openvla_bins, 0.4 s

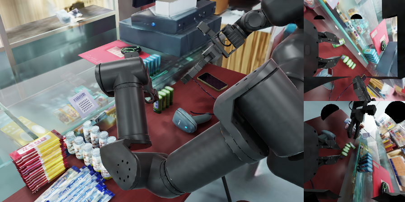R 135 -87 1135, -71 68 20, 11 -17 98, 26. L -30 -1 1046, 5 29 96, 99 -13 -1, 55. Camera 694, 0 -82 -57

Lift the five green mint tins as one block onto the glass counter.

134 127 119 117 177 131 0 118 128 120 86 74 95 130
